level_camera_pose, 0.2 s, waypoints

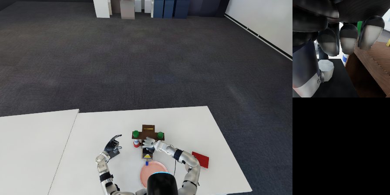R 34 1002 463, 3 100 9, 90 1 -44, 18, tips -10 -83 123, -12 -113 123, -1 -82 78, 13 -84 73, 29 -89 66. L -136 926 472, 88 -44 19, -13 18 98, 75, tips 12 41 135, 10 138 134, 20 80 82, 32 83 75, 44 86 63. Camera 1125, 2 73 68, 100 -3 0
R509750366503600509590501456018t500500500i500500500m500500500r500500500l500500500 L466732368588456519487518598075t500500500i500500500m500500500r500500500l500500500

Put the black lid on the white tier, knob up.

R509751366504599510590501456000 L466732368588456519487518598077
